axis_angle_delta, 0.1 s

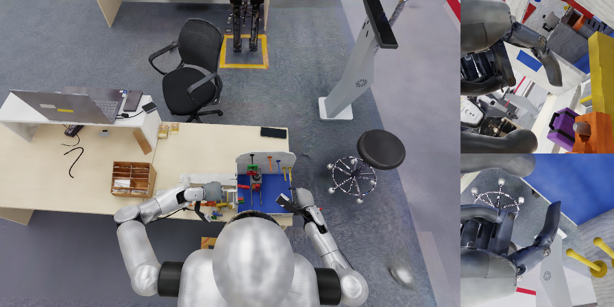R 407 -218 118, 27 41 -87, 96 -13 24, 34, tips 46 121 107, 42 164 117, 15 109 55, -1 115 59, -24 114 57. L 387 140 134, 55 -3 -83, -1 100 -5, 47, tips 44 -115 100, 45 -160 130, 17 -105 64, 1 -110 63, -23 -110 63. Camera -19 39 1316, 47 3 -88, 4 -100 -1

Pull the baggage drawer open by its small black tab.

right position: 2.6 -8.3 0.5; rotation: -0.99 -0.02 -0.12 8.8; gripper: 3.3; ring: 0.0 0.0 0.0
left gripper: 4.9; thumb: 0.0 -0.1 -0.1; index: 0.0 0.0 0.0
